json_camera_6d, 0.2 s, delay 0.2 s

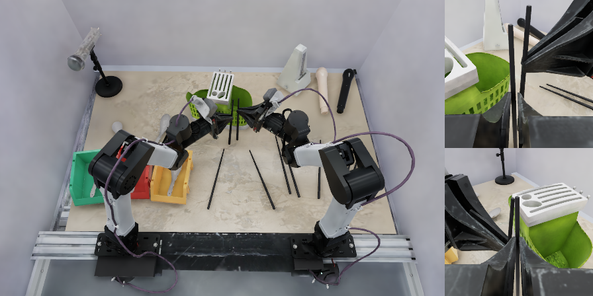R 62 -123 938, -82 -54 16, 56 -73 40, 5. L 22 -106 967, 81 -54 22, 57 68 -45, 5. Camera 975, 0 -47 -88
{"right": {"position": [0.062, -0.123, 0.938], "rotation": [0.100, -0.421, -0.901, 0.558, -0.727, 0.401], "gripper": 0.005}, "left": {"position": [0.022, -0.106, 0.967], "rotation": [-0.094, -0.492, -0.866, 0.575, 0.683, -0.450], "gripper": 0.005}}

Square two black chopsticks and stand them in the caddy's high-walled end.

{"right": {"position": [0.062, -0.118, 0.944], "rotation": [0.142, -0.364, -0.921, 0.578, -0.725, 0.376], "gripper": 0.000}, "left": {"position": [0.022, -0.108, 0.963], "rotation": [-0.142, -0.377, -0.915, 0.567, 0.727, -0.388], "gripper": 0.000}}
